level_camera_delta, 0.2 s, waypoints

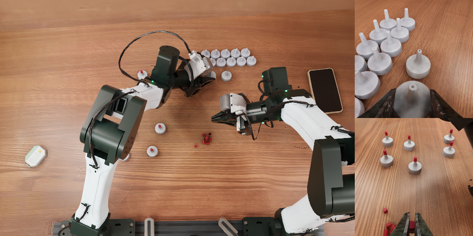R 87 803 270, -88 47 0, 1 1 100, 7. L 79 872 439, 84 44 31, 35 -1 -94, 31. Camera 911, -2 95 32, 100 3 0

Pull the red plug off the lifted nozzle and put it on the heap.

R514531481498508494493 L502521517498496502489
